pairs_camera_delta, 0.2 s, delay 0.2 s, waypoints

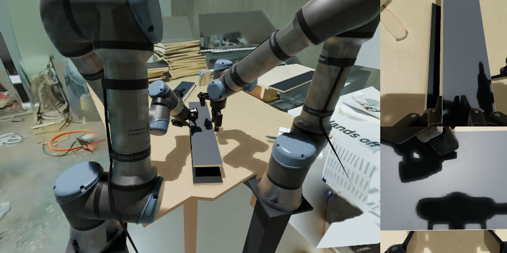R 124 2 999, -6 85 52, -4 -52 85, 88. L 7 -14 975, 41 39 82, 87 -44 -22, 29. Camera 584, 0 -85 -53

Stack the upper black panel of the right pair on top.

R: position x=-15 y=-19 z=+23 rotation rx=+0.1 ry=-0.6 rz=+0.4 grip=-1 | L: position x=-7 y=-19 z=+24 rotation rx=+0.1 ry=+0.7 rz=-0.2 grip=-1
